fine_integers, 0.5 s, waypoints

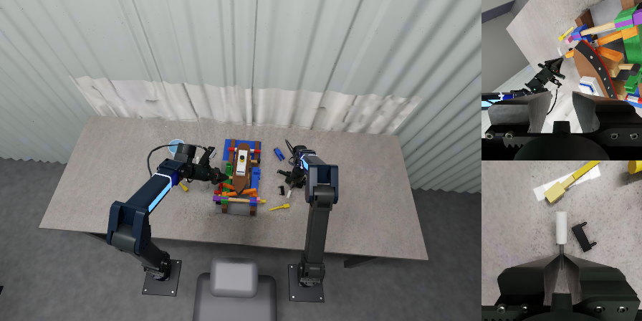R 393 -245 52, -10 5 -99, 38 92 1, 5. L 328 55 272, 15 -78 -60, 47 59 -66, 30. Camera -82 -27 1173, 47 2 -88, 4 -100 0
39327,-24492,5208,-5943,-29779,-517,501,32810,5484,27167,5232,24814,-11659,3010

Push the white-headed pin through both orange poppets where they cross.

33697,-15984,13077,-12681,-24655,-4844,0,32810,5477,27231,5279,24779,-11684,3104
